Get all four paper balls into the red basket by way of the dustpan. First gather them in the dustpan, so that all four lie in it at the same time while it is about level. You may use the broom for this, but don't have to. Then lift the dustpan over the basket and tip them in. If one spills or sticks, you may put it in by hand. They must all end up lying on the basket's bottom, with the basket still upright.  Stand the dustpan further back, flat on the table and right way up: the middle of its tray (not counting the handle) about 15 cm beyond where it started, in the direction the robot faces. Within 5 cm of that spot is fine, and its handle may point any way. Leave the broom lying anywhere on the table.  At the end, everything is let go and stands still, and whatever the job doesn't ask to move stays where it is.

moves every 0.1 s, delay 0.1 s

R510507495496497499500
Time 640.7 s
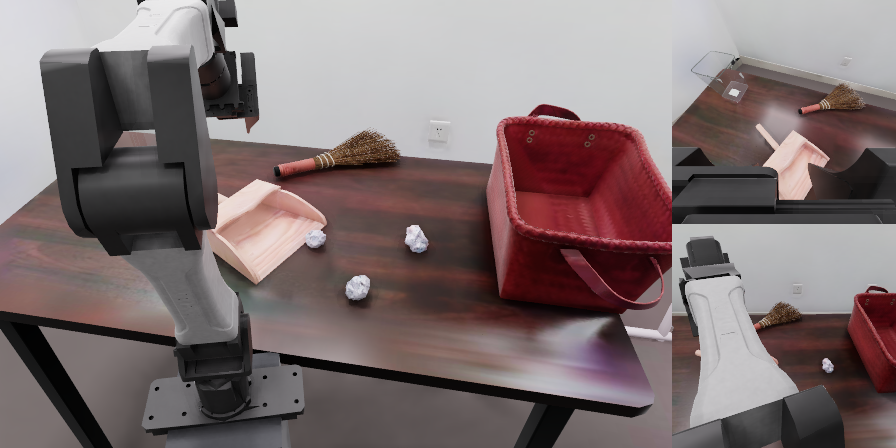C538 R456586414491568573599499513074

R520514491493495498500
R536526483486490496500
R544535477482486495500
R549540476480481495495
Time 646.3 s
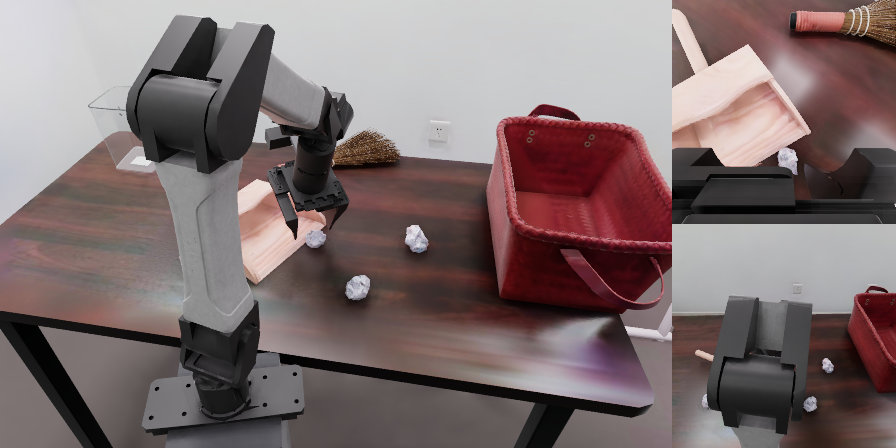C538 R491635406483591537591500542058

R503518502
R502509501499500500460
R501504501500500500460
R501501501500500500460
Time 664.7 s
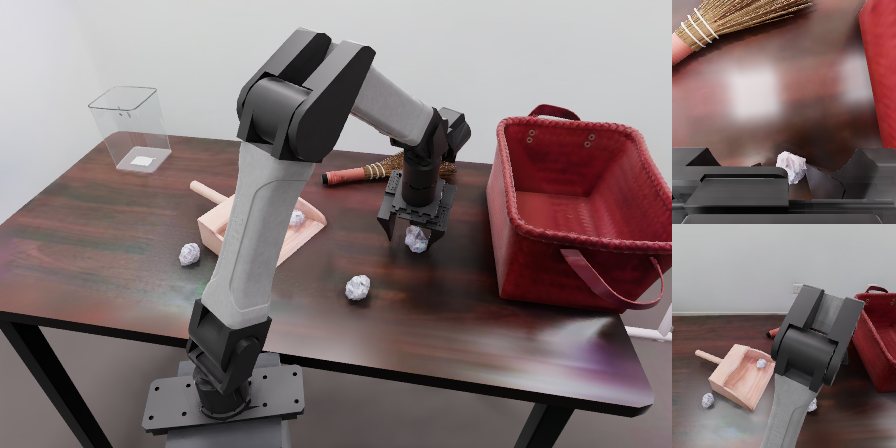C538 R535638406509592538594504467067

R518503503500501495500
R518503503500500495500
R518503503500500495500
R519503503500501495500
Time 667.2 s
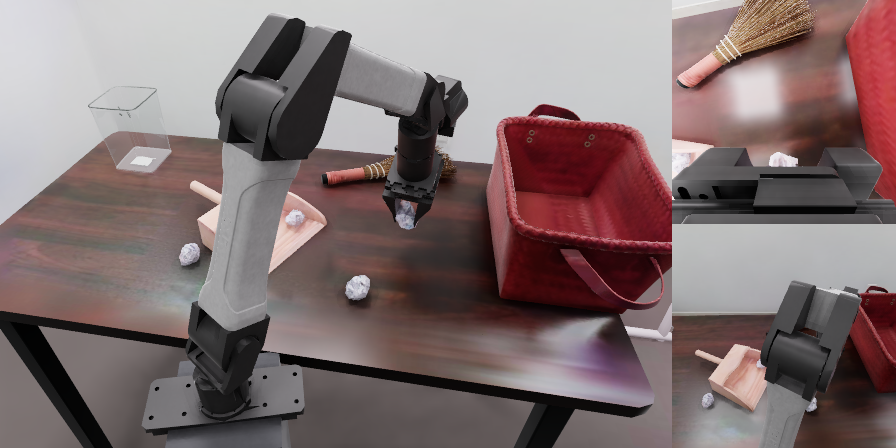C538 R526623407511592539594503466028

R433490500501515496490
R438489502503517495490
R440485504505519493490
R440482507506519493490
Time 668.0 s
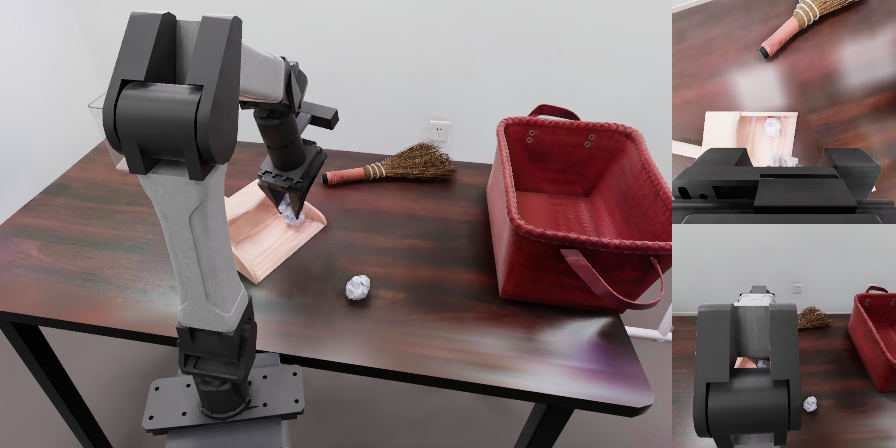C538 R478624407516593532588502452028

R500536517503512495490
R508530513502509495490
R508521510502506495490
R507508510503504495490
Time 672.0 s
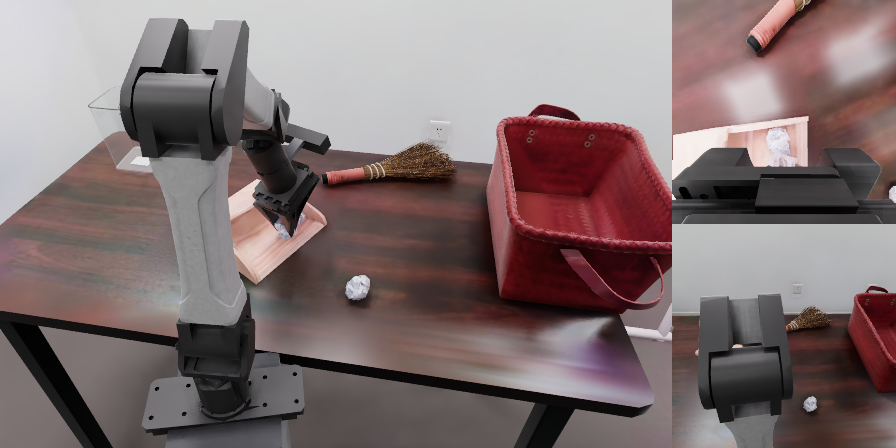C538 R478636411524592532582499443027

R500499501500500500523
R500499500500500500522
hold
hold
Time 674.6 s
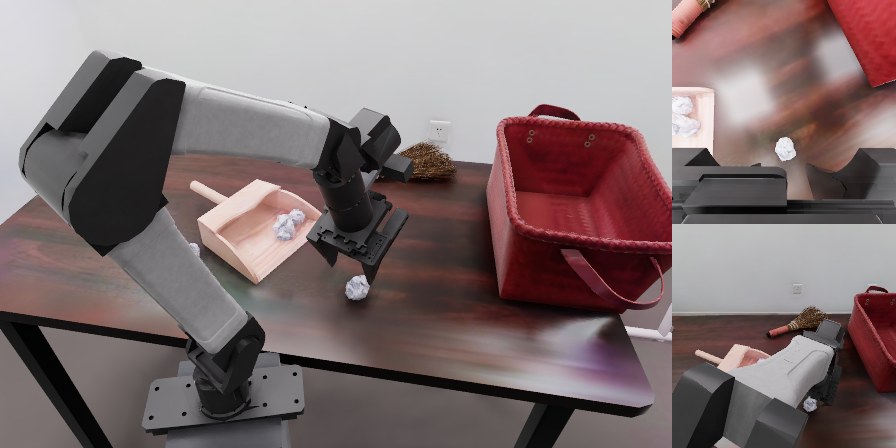C538 R508626373525592532581498442067

R499503497
R499503497
R499503497
R498503498
R498502499
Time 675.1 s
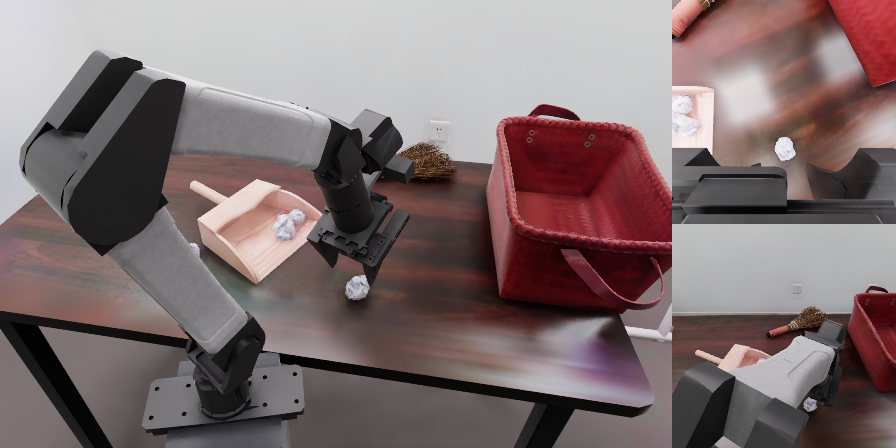C538 R508626372524592532582499443067

hold
hold
hold
R502511501
R504521503
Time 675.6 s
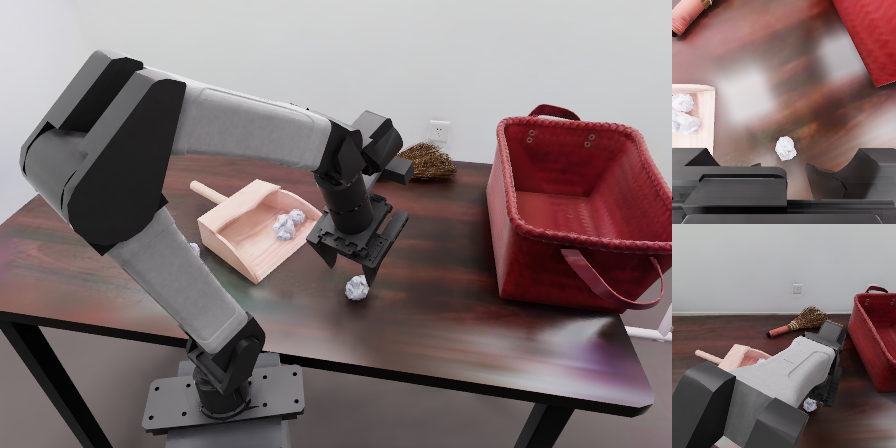C538 R508627373523591533582499443067

R504529504500500501494
R503531503499500501494
R502524503
R501518502
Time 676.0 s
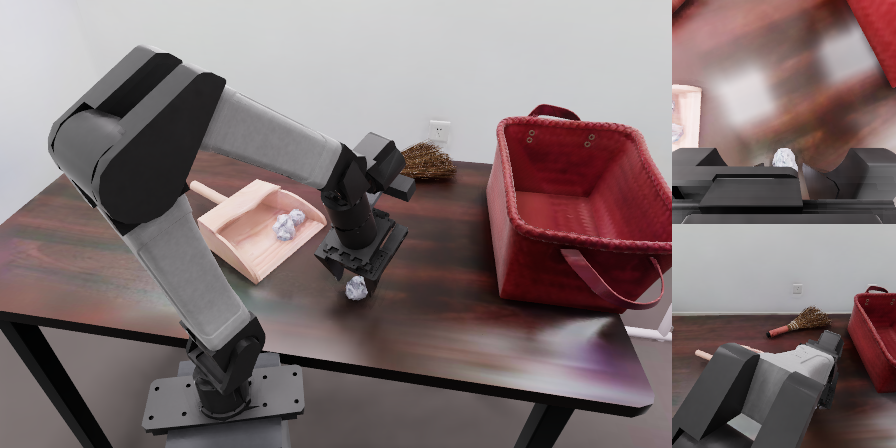C538 R509637375523592533582500443063

R501509501500500500460
R501503501500500500460
R500500501500500500460
R500500501500500500474
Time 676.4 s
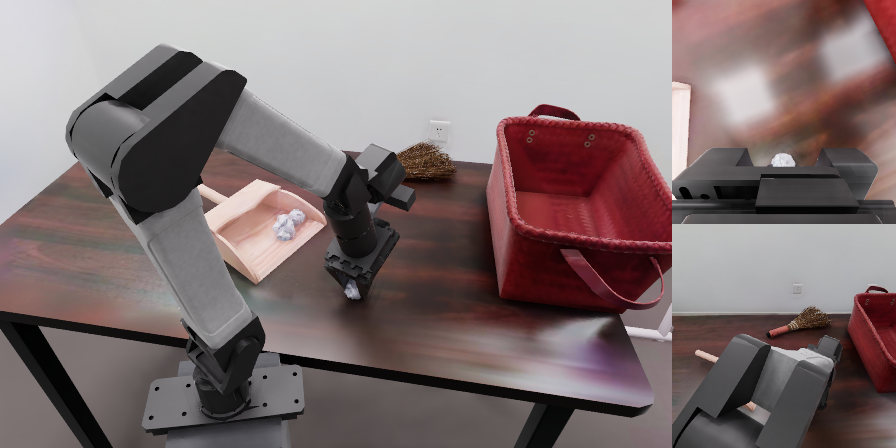C538 R510639375523592533582500443026

R501500501500500500475
R501500501500500500475
R501500501500500500475
R505476506503500497490
R509453510505500495490
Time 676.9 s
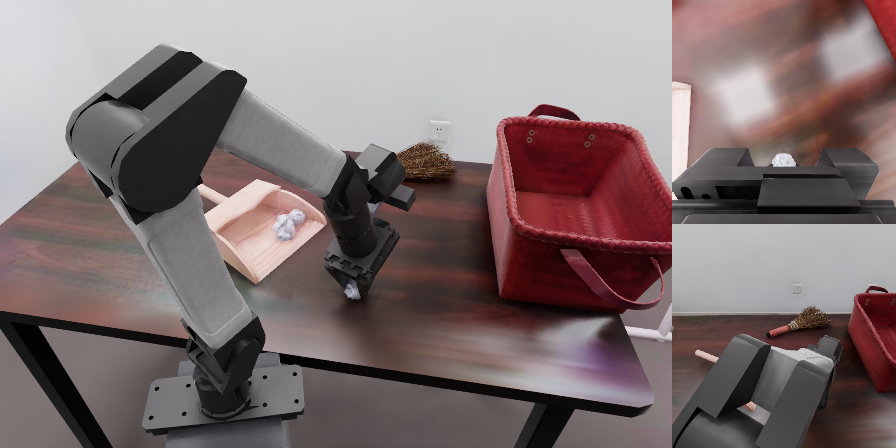C538 R509639374522592532582500443026

R495437521507501495490
R485427536510501492490
R460448546508501494490
R444471549505504497490
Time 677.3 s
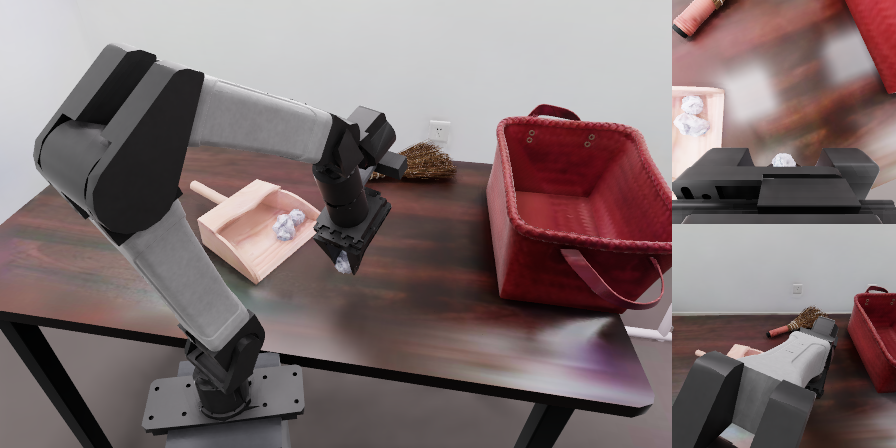C538 R502623381521591535586501448026

R436485547502507499490
R436487546502511500490
R446495547504512499490
R453502548505513498490
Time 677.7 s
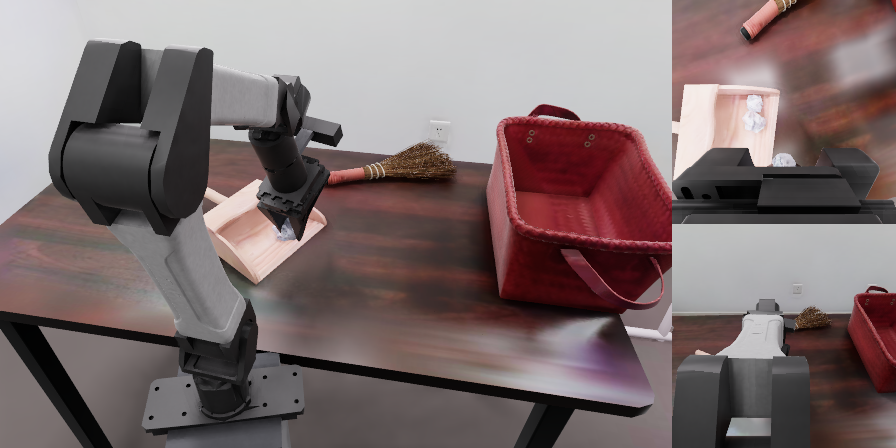C538 R478622395518592534588501452026

R473521534503512498490
R489534523502510498490
R500531513501508498490
R501527503498506498490
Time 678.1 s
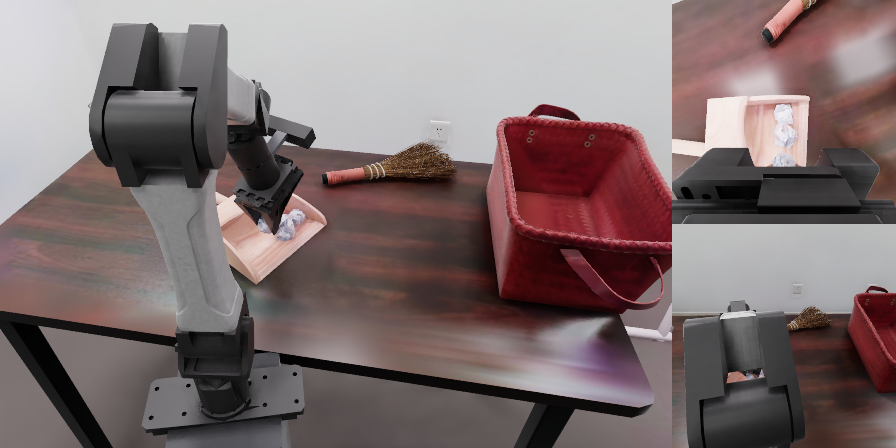C538 R471632404521592534584501446026

R501515501499504498490
R500504503501503498490
R500500502501502498490
R500499501501502498490
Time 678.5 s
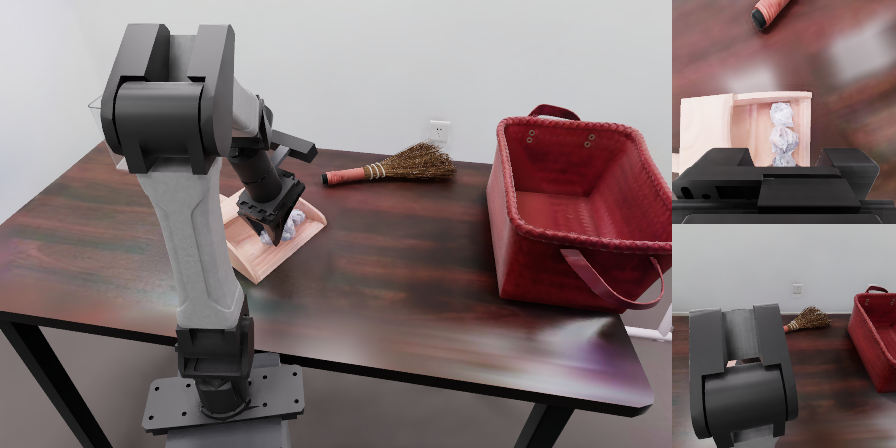C538 R472636404521592532583500444026

R500499501501502498490
R500500501501502498490
R500500501501502498524
R500499501501502498524
R500500501501502498522
R500499501501502498500
R500500501501502498500
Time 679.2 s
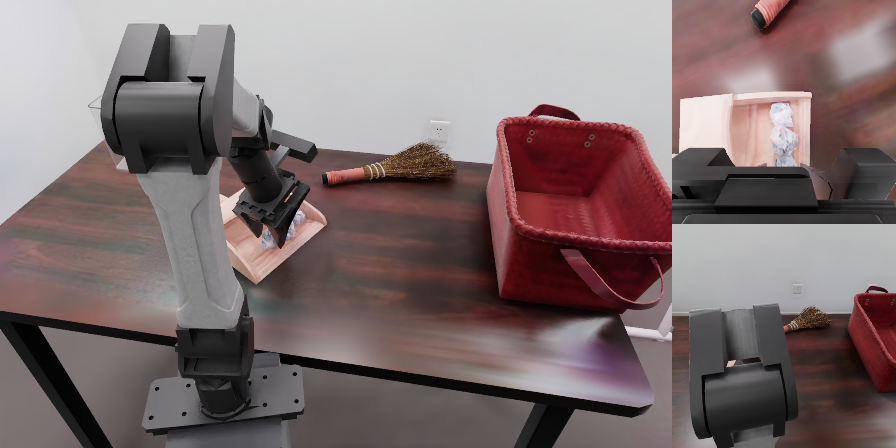C538 R472636404521592532583500444048

R499499502501502498500
R499499501501502498500
R499499501501502498500
R499478508505502498500
R499457514508502498500
R497436514509502498500
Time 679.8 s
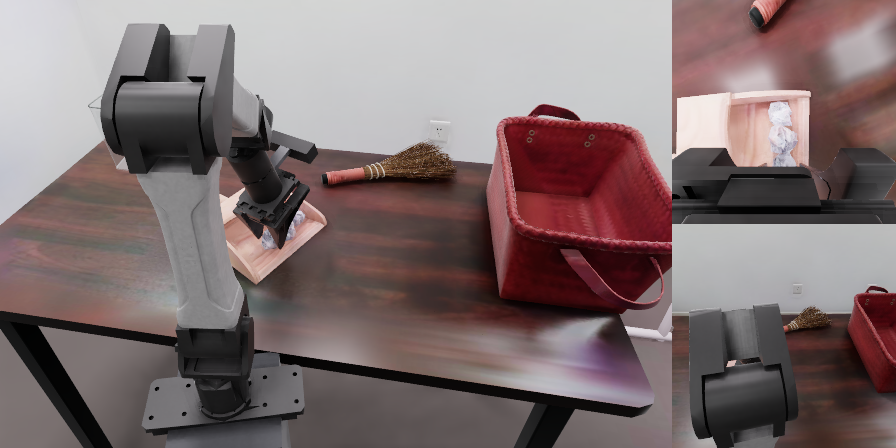C538 R472635401522594527583497444048

R495418519513501498500
R475427508513501499507
R457445494511502500507
R442469479507503500510
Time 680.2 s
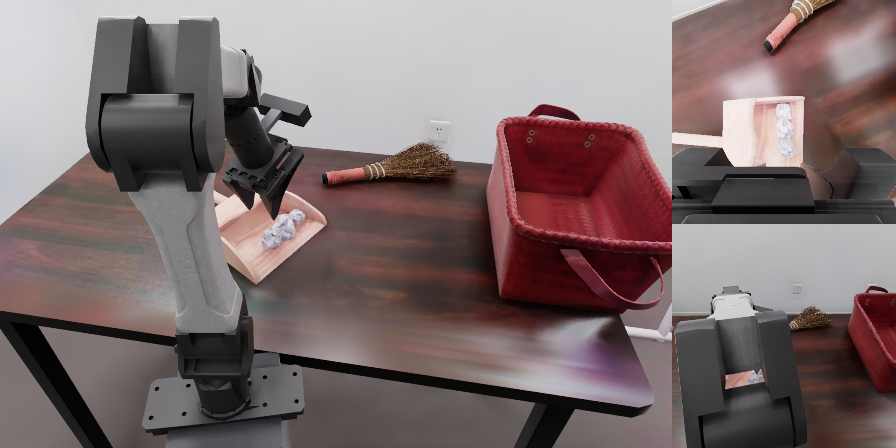C538 R465616401521592532584499447057

R439481474506505501506
R443496477505507500509
R449510478503509499505
R467524489503509498500
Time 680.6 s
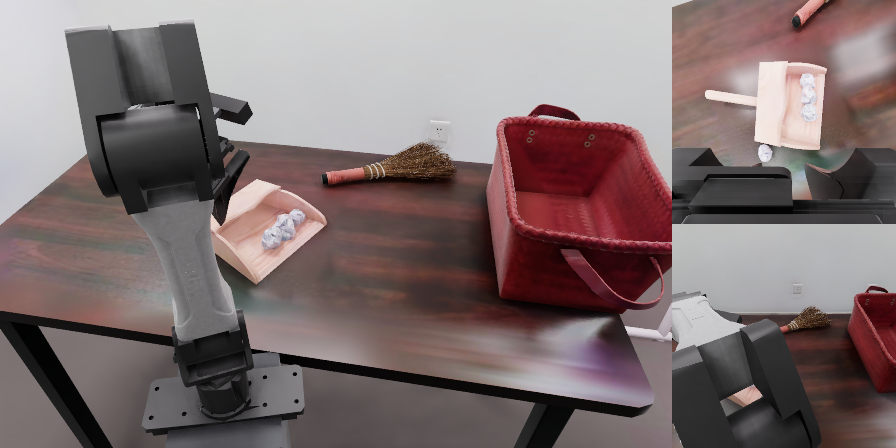C538 R444615392520592533586500449068

R483535500502509498500
R495531507502508498500
R499521505502505498500
R499508503502503498500
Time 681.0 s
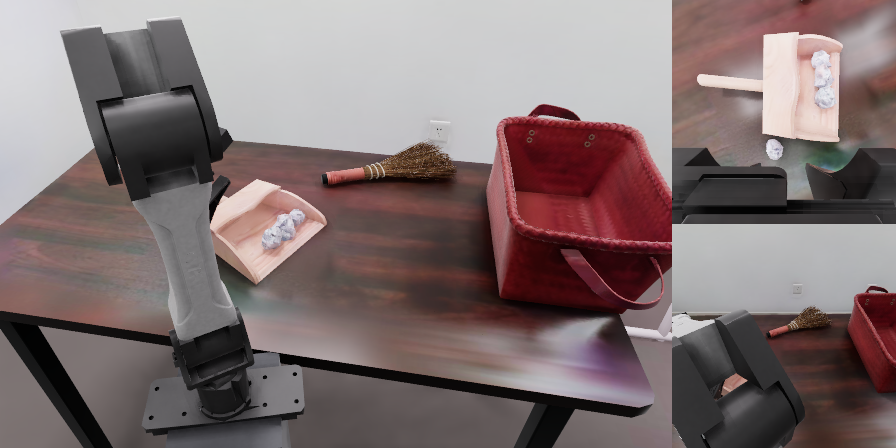C538 R440626392522592531583499445068

R499502502502502498500
R499500502502502498500
R499499502503502499500
R499499502503501499500
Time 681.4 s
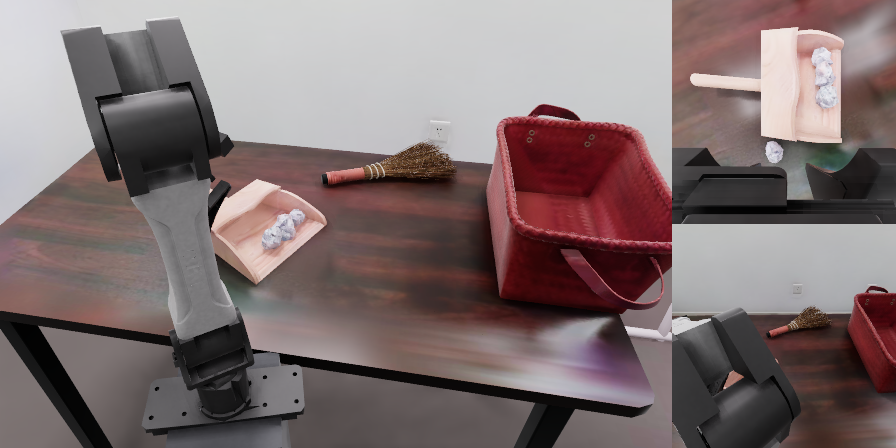C538 R440627392523592531583498444068

R499499502503501499500
R499499501502501499500
R499498501
R499498501502501499500
R499498501502501499500
R499498502503501499500
R499498501502501499500
R499498501
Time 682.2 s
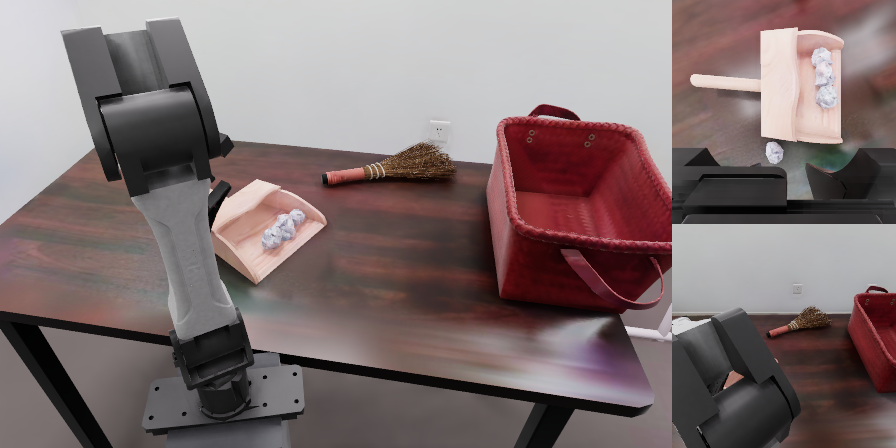C538 R440627392523592531583498444068

R497508504
R495518507
R493527508501501498492
R494532505500501498492
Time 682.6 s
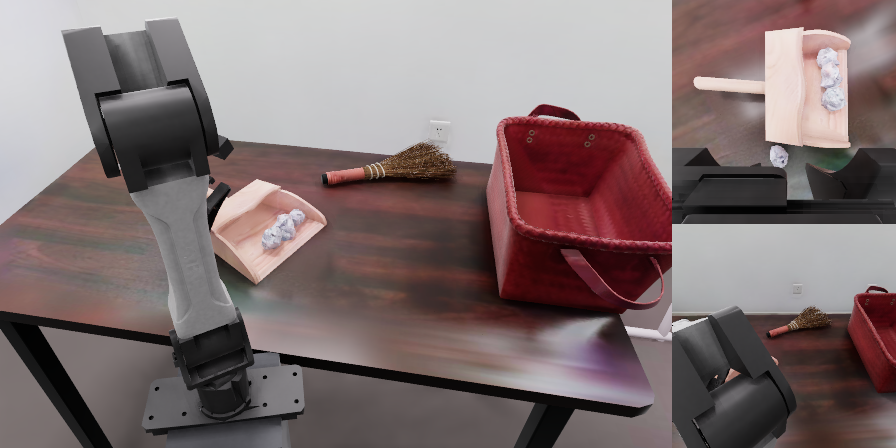C538 R439631395522592532582500443062

R495525504
R497518502
R498509501501501498460
R498504501501501499460
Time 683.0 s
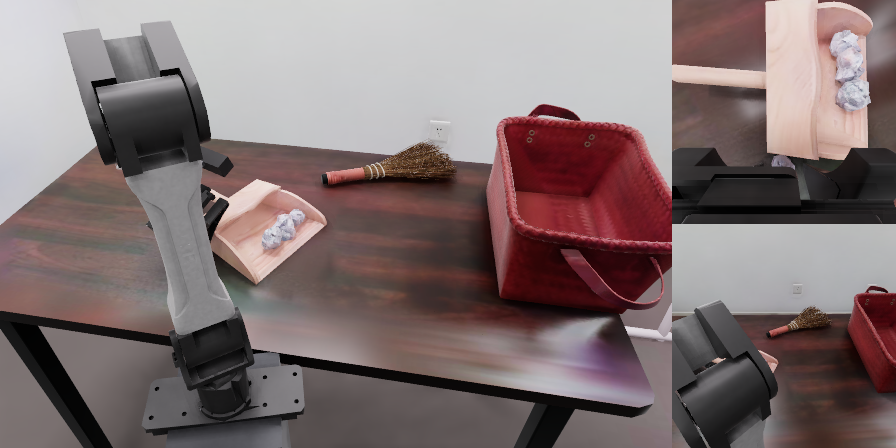C538 R437638396523592532582499443045

R499501501501501499460
R499500501501501499477
R499500501501501499480
R499500501501501499480
